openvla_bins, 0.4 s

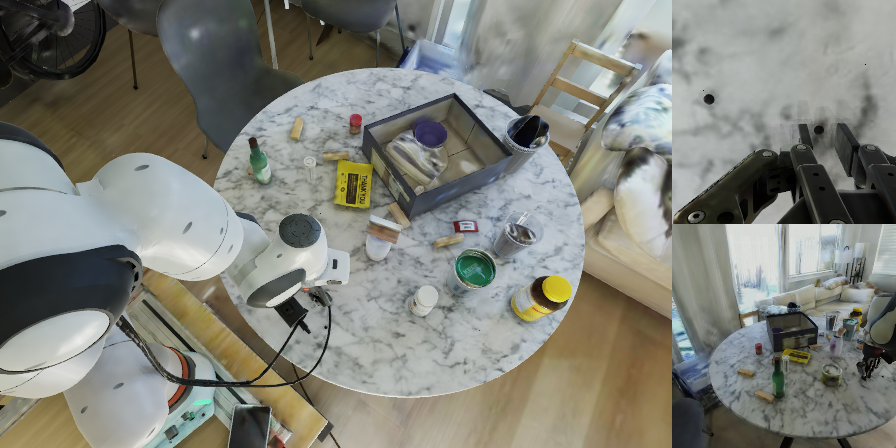R -61 167 937, 0 46 89, -66 -67 35, 25. Camera 933, 0 -45 -89

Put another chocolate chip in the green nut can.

128 129 131 128 128 128 72
